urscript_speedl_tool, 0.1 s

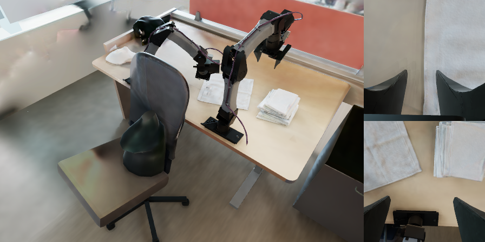R 418 660 1025, 27 90 36, 77 3 -64, 87. L 133 926 1256, 18 69 70, 95 5 -30, 40. Camera 965, 0 73 69, 100 1 0

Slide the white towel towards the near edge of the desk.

speedl(in_tool([0.000, 0.000, 0.000, 0.00, 0.00, 0.00]), a=5) # right
rq_move(0) # right
speedl(in_tool([0.004, 0.002, -0.002, 0.00, 0.00, 0.00]), a=5) # left
rq_move(139) # left
